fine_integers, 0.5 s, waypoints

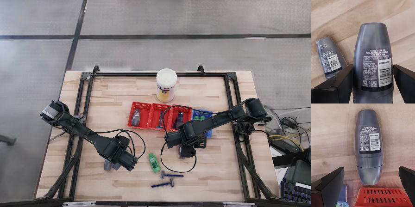R -87 -133 77, 1 0 -100, 11 99 0, 63. L -164 189 91, 0 0 -100, -43 -90 0, 43. Camera -302 3 1050, 41 1 -91, 0 -100 -1
-8659,-13255,7724,1750,31242,48,6328,-16446,18908,9132,-30596,6999,-44,4349

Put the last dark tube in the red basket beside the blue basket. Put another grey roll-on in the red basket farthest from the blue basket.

-8645,-13265,7703,1728,31221,21,6414,-2274,10745,9677,-31635,4104,202,2896
